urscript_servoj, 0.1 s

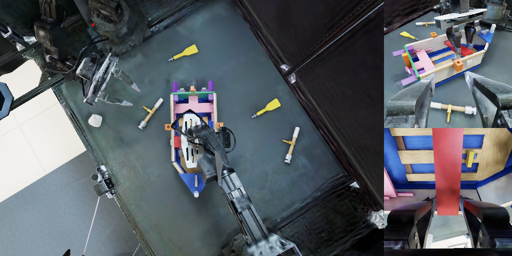R joints -6 18 5 17 60 107, -16 -14 93, -24 14 -96, -49 -87 0, 34. L joints -55 -9 55 80 76 -136, -69 168 186, 51 -81 -28, -84 -54 4, 38. Camera -4 -55 863, 5 8 -100, 85 -52 0
servoj([-0.0975, 0.3111, 0.0958, 0.2922, 1.0404, 1.8684]) # right
rq_move(122) # right
servoj([-0.9522, -0.1591, 0.9533, 1.3898, 1.3295, -2.3822]) # left
rq_move(107) # left

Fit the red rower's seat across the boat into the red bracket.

servoj([-0.1026, 0.3093, 0.1030, 0.2930, 1.0359, 1.8707]) # right
rq_move(255) # right
rq_move(106) # left
